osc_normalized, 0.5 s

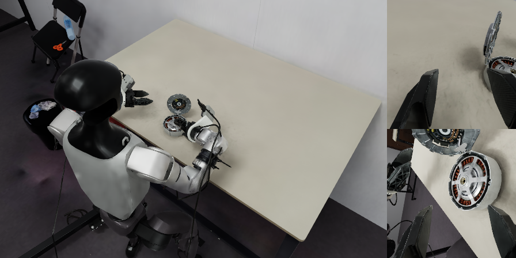R 310 -36 68, 38 81 -44, 23 -54 -81, 64. L 359 142 95, 73 -61 -30, -60 -79 13, 51. Camera -327 -442 877, 59 33 -74, 48 -88 -1

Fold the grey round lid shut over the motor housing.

[-0.019, -0.028, -0.102, 0.146, 0.154, -0.069, -0.56, 0.030, -0.192, 0.002, 0.033, 0.020, -0.073, -0.22]
